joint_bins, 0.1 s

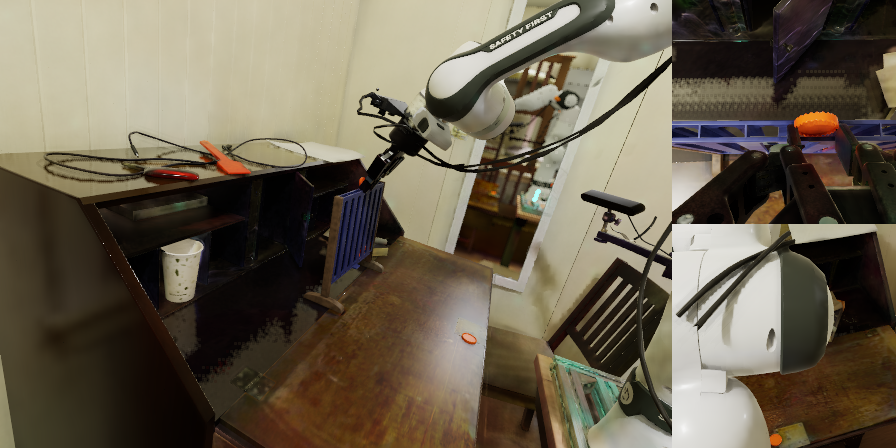R joints -15 -7 -4 -136 18 158 149, 571 -190 259, 49 -4 -87, -6 -100 1, 30. Camera 344 588 430, 33 -89 -33, -90 -39 16

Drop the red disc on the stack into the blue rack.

128 128 128 128 128 128 128 1
